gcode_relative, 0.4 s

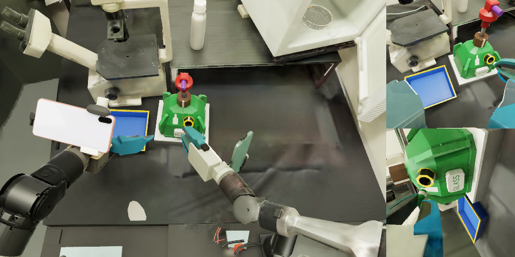R 330 -44 158, 85 35 -40, -45 7 -89, 8. L 322 119 261, 73 -37 -57, -46 -89 -2, 25. Camera -2 10 846, 45 -10 -89, -12 -99 5

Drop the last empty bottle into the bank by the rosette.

T1 G91 G1 X7.0 Y-2.8 Z-4.0 A1.0 B1.0 C-1.5 S1.3
T2 G91 G1 X0.0 Y0.0 Z0.0 A0.0 B0.0 C0.0 S24.8
